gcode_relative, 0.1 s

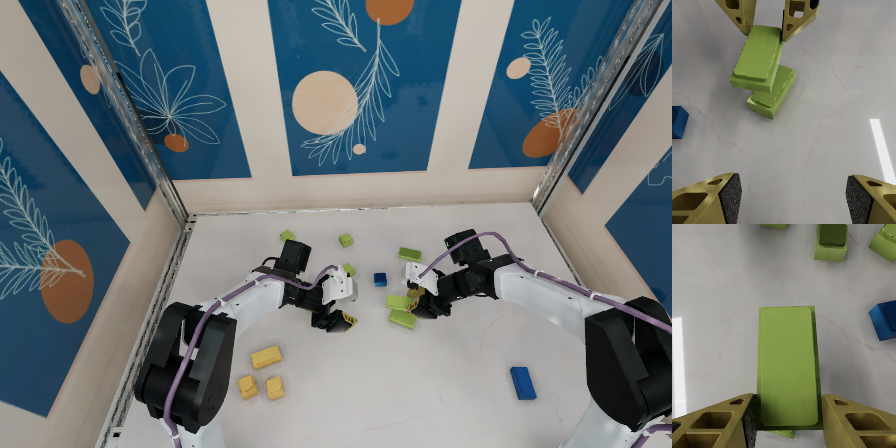R 356 -91 87, 15 66 -74, 98 -20 1, 31. L 336 50 96, -1 -83 -56, -100 0 0, 54. Camera -56 76 814, 68 0 -74, -2 -100 -3

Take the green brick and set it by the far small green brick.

T1 G91 G1 X-1.7 Y5.2 Z0.1 A0.0 B0.0 C1.2 S0.0
T2 G91 G1 X0.0 Y0.0 Z0.0 A0.0 B0.0 C0.0 S55.4
